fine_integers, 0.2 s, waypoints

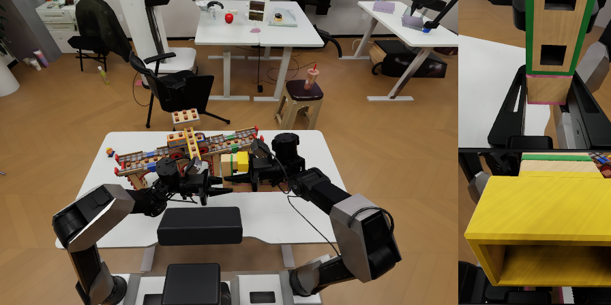R 240 -71 298, 3 99 -15, 98 -6 -20, 31. L 228 -73 247, -5 -100 6, -97 6 24, 31. Camera -86 -54 804, 62 -4 -78, -4 -100 1
23984,-7121,29768,-14443,-11400,-10158,3133,22841,-7274,24734,12377,-10174,10148,3131

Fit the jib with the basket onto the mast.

23999,-7113,28852,-14707,-11252,-9779,0,23030,-7249,24931,12330,-10143,10363,0
